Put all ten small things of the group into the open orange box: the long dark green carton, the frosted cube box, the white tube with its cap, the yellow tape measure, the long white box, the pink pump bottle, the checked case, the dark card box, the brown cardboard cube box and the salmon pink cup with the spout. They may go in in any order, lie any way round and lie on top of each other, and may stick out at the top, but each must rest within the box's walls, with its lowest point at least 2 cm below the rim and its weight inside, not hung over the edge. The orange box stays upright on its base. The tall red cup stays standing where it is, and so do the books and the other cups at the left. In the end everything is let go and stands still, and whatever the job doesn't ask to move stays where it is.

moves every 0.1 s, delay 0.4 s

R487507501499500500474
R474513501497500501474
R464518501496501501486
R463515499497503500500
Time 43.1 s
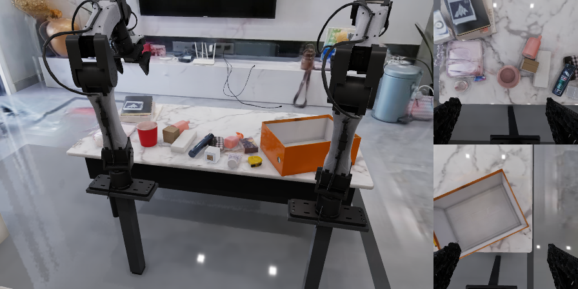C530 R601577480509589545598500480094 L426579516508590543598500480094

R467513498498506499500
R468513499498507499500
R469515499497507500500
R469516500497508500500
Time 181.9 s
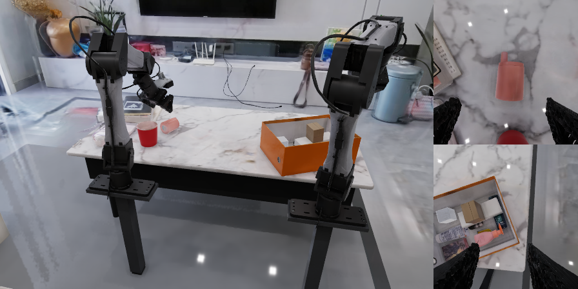C530 R612586485505585553599502487054 L442627546527587542584501445094

R504499483493505500500 L509514503500504498500
R503501485493505500500 L508512501499504498500
R501502486494504500500 L507510500499503498500
R502502487494504500500 L507509499499503499500
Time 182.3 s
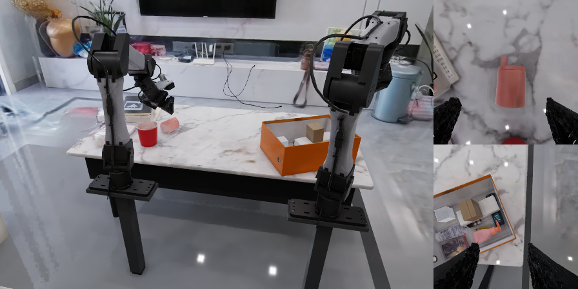C530 R614584483507586551599501484054 L442628548528586543583501444094

R502502488494504499500 L506508500499503499500
R502501488495504499500 L506508499499503499500
R501501490496503500500 L505507499
R500501493497502500500 L503505499
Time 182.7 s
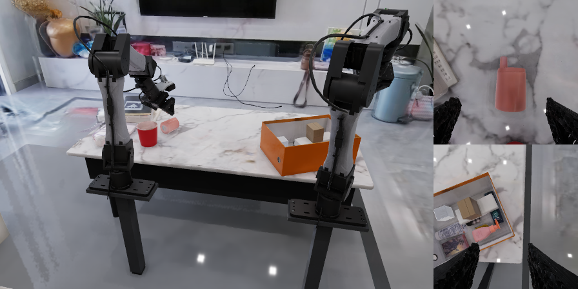C530 R614584482507586550599501484054 L443629549529586543582501443094

R500500496 L502502499
hold
hold
hold
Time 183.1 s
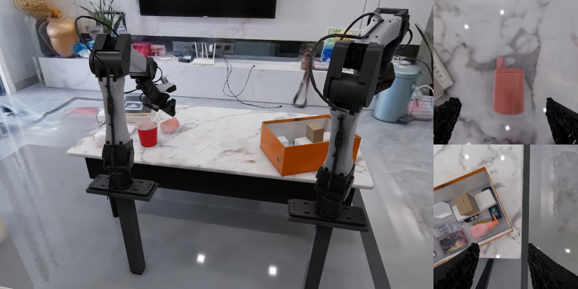C530 R614584480509588546598500481054 L444631548530586541581500441094

hold
L503513503499499498500
L507525506498499497500
L509536508497498496500
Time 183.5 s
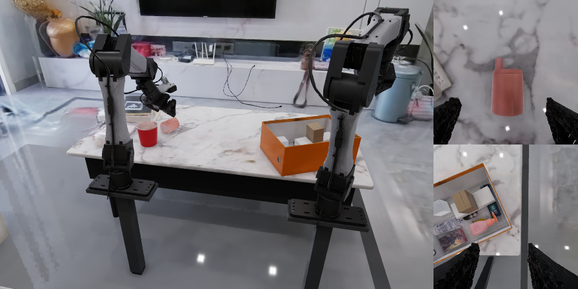C530 R615584479509589545598500481054 L444631548531586541581500441094

L510538509497497496500
L509530511500497496500
L508523513502497497500
L506511512503497498500
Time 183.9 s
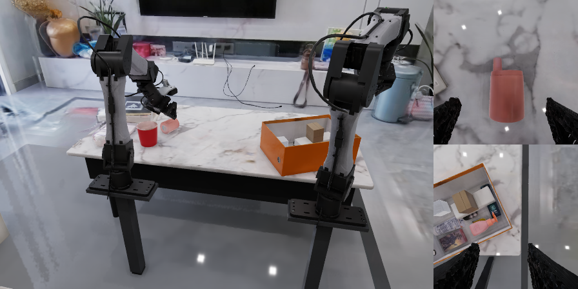C530 R615584479509589545598500480054 L446638549532586539580497440094

L503502510503497498500
L501497507502497499500
L499497504
L499498502
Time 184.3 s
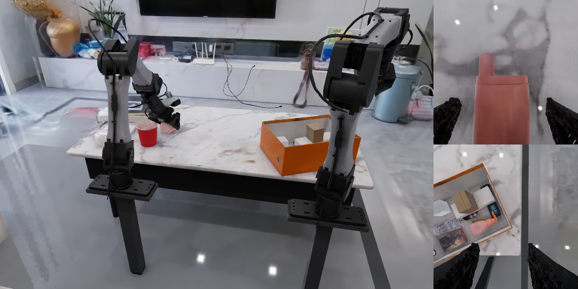C530 R615584479509589545598500480054 L448649551534587537580494441094

L499498502
L499499502500498499460
L499499502500499500460
L499499501500499500460
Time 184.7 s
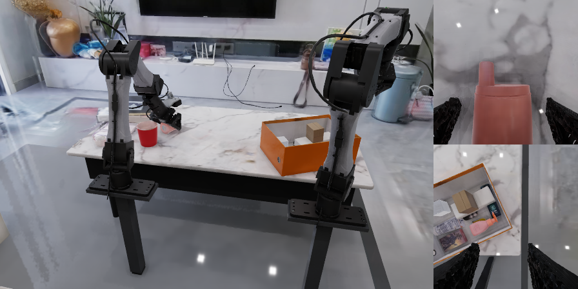C530 R615584479509589545598500480054 L449649552534586539581495441094

L499499501500500500478
L499499501500500500481
L499499501500500500481
L499499501500500500481
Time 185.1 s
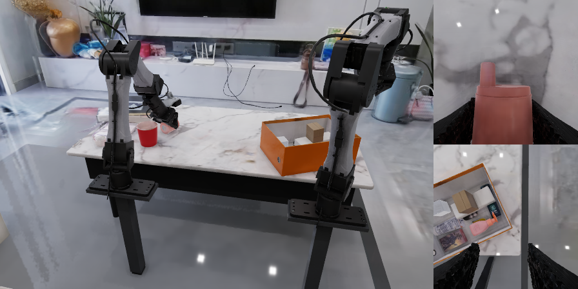C530 R615584479509589545598500480054 L449648552534586539582494442053

L501481500
L503462499
L517447491499502500490
L531433484500504500490
L544430475500505500490
L548437469498505500490
L544446466496503500490
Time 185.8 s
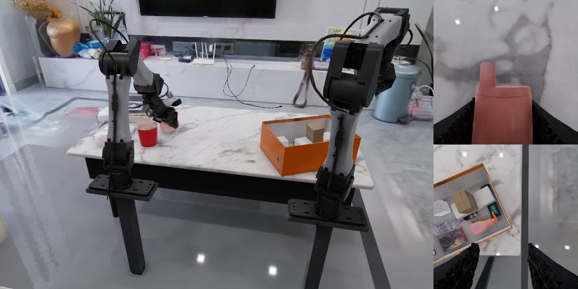C530 R615584479509589545598500480054 L450646551534587536582492443053

L541452465495503501490
L540451465495503501490
L541448465495504501490
L535453469496504500490
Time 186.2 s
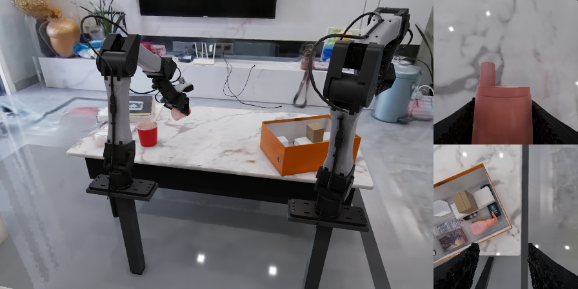C530 R615584479509589545598500480054 L468628545539586533575491435053

L529460471496503500490
L523472473495503500490
L524477473494504500490
L527482474494505500490
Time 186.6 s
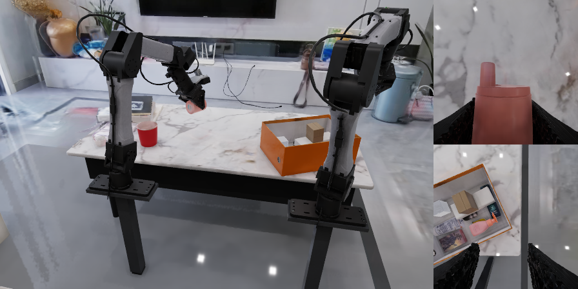C530 R615584479509589545598500480054 L485616535542587525570487429053

L531487474494506500490
L532495474493507499490
L532498474492507499490
L533497474493507498490
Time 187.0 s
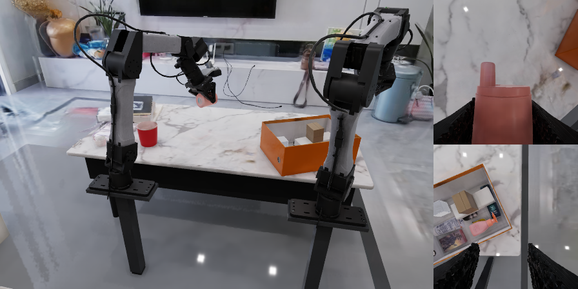C530 R615584479509589545598500480054 L494608529544587521566484426053

L535495475494507497490
L535494474494508497490
L536494475494508497490
L535494475493508496490
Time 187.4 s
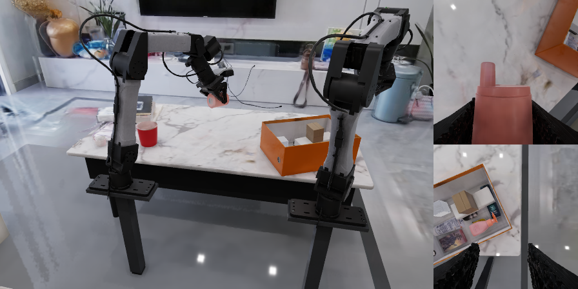C530 R615584479509589545598500480054 L505609522546588512560480422053

L535495475493508496490
L534495474493508496490
L535494474494507496490
L523494481495505497490
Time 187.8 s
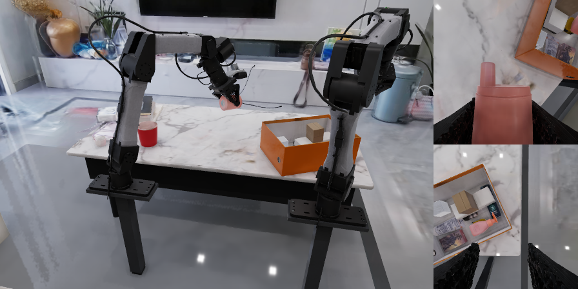C530 R615584479509589545598500480054 L517609515549587504552475418053

L521494482495505498490
L519494485496504498490
L521495485496504498490
L515496486496504498490
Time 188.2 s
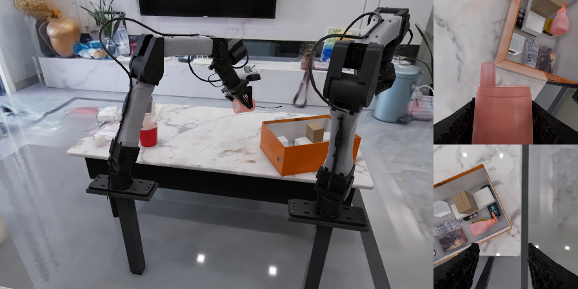C530 R615584479509589545598500480054 L529609508552585496544469416053

L513496486496504498490
L510495489497503499490
L511494490497503499490
L511495489497503499490
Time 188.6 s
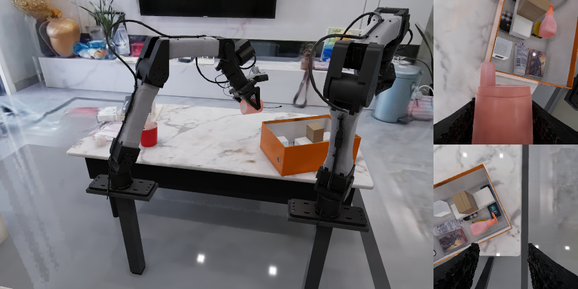C530 R615584479509589545598500480054 L534609505554584493541467415053

L509496489497503499490
L508497489497502499490
L508496490497502499490
L508495491498502499490
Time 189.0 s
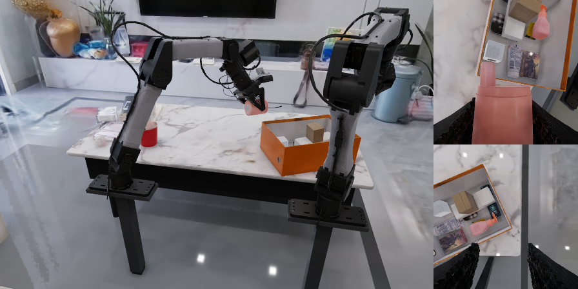C530 R615584479509589545598500480054 L538608503555583491538465414053

L506495493498502499490
L503495495
L502496496
L501496496
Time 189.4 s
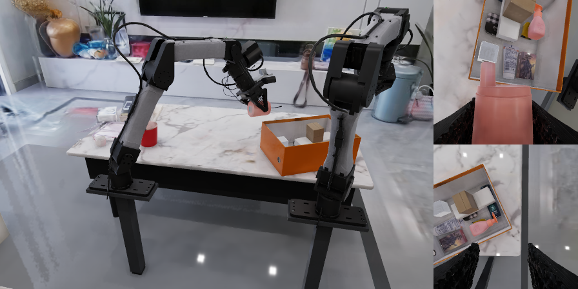C530 R615584479509589545598500480054 L540609501555583489537464414053

L501496496
L500497496
L500498497
L500500497
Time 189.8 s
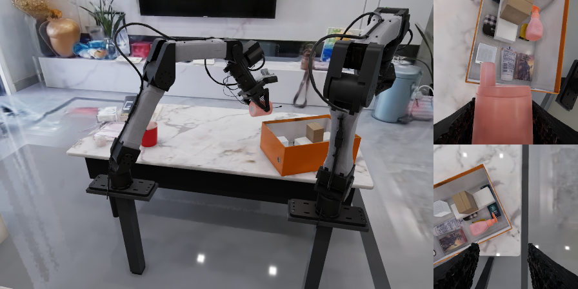C530 R615584479509589545598500480054 L541608501555582489537464414053

hold
hold
hold
hold
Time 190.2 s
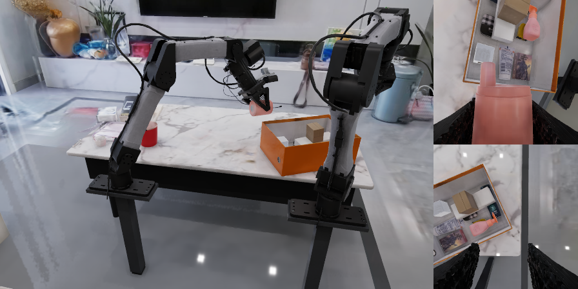C530 R615584479509589545598500480054 L541607500555582487536462415053

hold
L512500494500501499490
L524500488499502498490
L534500482499503498490
L535502478498503498490
L534502479498502497490
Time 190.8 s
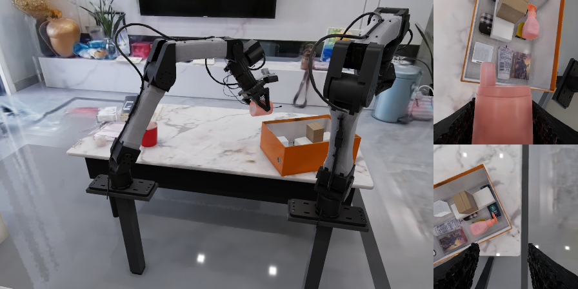C530 R615584479509589545598500480054 L541607500555582487536462415053

L531503481498501496490
L531509484498501496490
L532515486499502495490
L533521489499502494490
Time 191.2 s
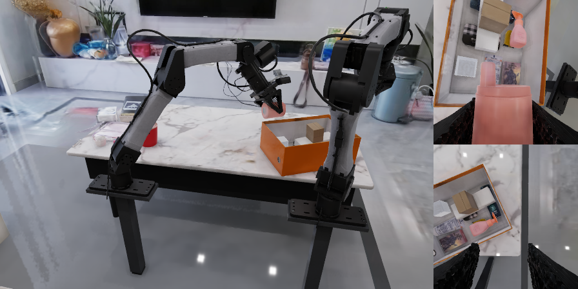C530 R615584479509589545598500480054 L554608493557580483530461413053

L531525491499502494490
L531526492500502493490
L530528493500502493490
L528533493500502495490
